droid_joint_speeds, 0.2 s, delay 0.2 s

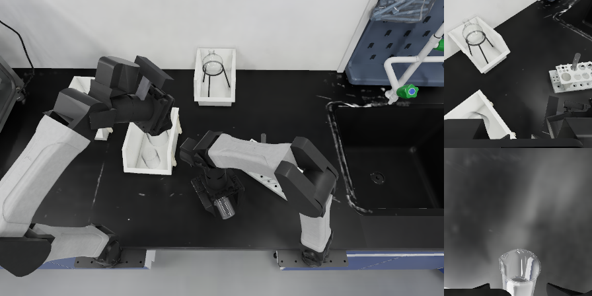R joints 57 109 79 -67 -4 29, 124 -42 41, -13 -7 -99, 46 -89 0, 74. L joints -30 74 88 -57 10 11, 268 114 270, 54 -51 -67, -70 -72 -2, 29. Camera -141 -31 827, 52 0 -86, 0 -100 0

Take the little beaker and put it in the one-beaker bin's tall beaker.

[0.00, 0.00, 0.01, -0.01, 0.00, 0.00, 0.01, 0.00, 0.00, 0.00, 0.00, 0.00, 0.00, 0.62]
